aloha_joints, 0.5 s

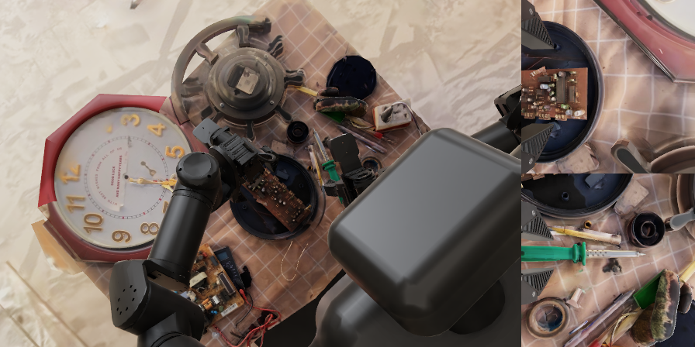R joints 7 -41 67 -113 -79 -10 -72, 145 -146 48, 24 -10 -97, -36 -93 1, 35. L joints -41 18 -79 -71 136 31 74, 278 1 51, -27 1 -96, 4 -100 -2, 89. Camera 156 106 1185, 12 -11 -99, -69 -72 0
[-0.714, 0.309, -1.371, -1.234, 2.371, 0.548, 1.293, 0.82, 0.129, -0.717, 1.178, -1.974, -1.380, -0.175, -1.255, 0.32]

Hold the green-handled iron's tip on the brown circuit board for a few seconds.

[-0.783, 0.426, -1.352, -1.417, 2.493, 0.529, 1.384, 0.83, 0.163, -0.775, 1.131, -2.158, -1.374, -0.130, -1.365, 0.33]
